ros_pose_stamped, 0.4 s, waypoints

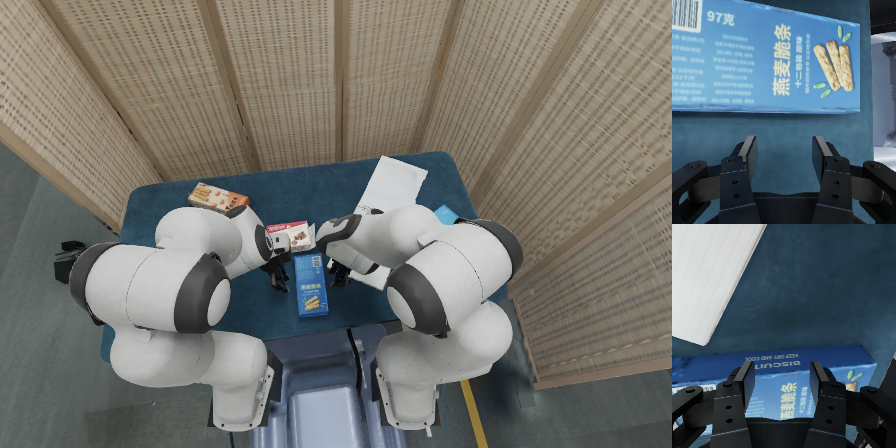R 289 -29 72, -18 39 -90, -98 -13 14, 42. L 268 133 76, -28 -32 -91, -93 -12 33, 42. Camera -118 -22 1135, 50 -1 -87, -1 -100 1
right_pose: {position: {x: 0.2886, y: -0.0290, z: 0.0720}, orientation: {x: -0.723, y: 0.655, z: 0.202, w: 0.088}}
right_gripper: {position: 0.0424}
left_pose: {position: {x: 0.2680, y: 0.1334, z: 0.0758}, orientation: {x: 0.749, y: -0.626, z: -0.007, w: 0.218}}
left_gripper: {position: 0.0421}

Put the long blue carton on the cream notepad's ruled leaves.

right_pose: {position: {x: 0.2936, y: -0.0271, z: 0.0269}, orientation: {x: -0.724, y: 0.654, z: 0.200, w: 0.085}}
right_gripper: {position: 0.0426}
left_pose: {position: {x: 0.2754, y: 0.1265, z: 0.0315}, orientation: {x: 0.750, y: -0.623, z: -0.007, w: 0.220}}
left_gripper: {position: 0.0427}
